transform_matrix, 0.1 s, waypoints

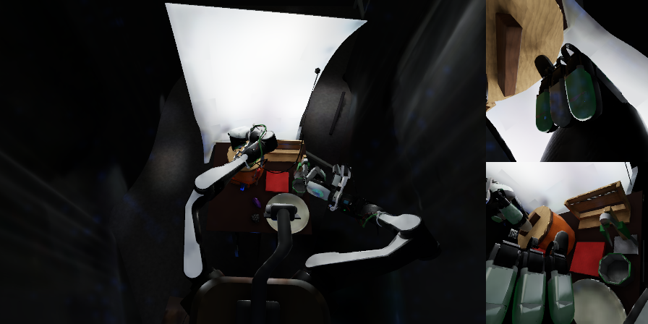R 423 -254 250, 76 -17 -63, -9 -98 15, 94, tips 40 132 71, 42 10 78, 22 76 6, 35 73 -11, 48 73 -25. L 546 50 171, 12 -23 -96, 70 71 -8, 56, tips 30 -109 74, 31 -28 78, 20 -73 13, 36 -71 1, 49 -73 -16. Camera -149 27 1256, 51 2 -86, 2 -100 -2
right matrix: 0.643 -0.094 0.760 0.423 0.054 -0.984 -0.168 -0.254 0.764 0.149 -0.628 0.250; gripper: 0.094; thumb: 0.040 0.132 0.071; index: 0.042 0.010 0.078; middle: 0.022 0.076 0.006; ring: 0.035 0.073 -0.011; little: 0.048 0.073 -0.025
left matrix: -0.701 0.703 0.121 0.546 0.668 0.706 -0.234 0.050 -0.250 -0.084 -0.965 0.171; gripper: 0.056; thumb: 0.030 -0.109 0.074; index: 0.031 -0.028 0.078; middle: 0.020 -0.073 0.013; ring: 0.036 -0.071 0.001; little: 0.049 -0.073 -0.016

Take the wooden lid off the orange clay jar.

right matrix: 0.645 -0.091 0.759 0.423 0.058 -0.984 -0.167 -0.253 0.762 0.151 -0.629 0.250
left matrix: -0.699 0.705 0.118 0.545 0.666 0.703 -0.249 0.047 -0.258 -0.096 -0.961 0.163; gripper: 0.052; thumb: 0.030 -0.110 0.074
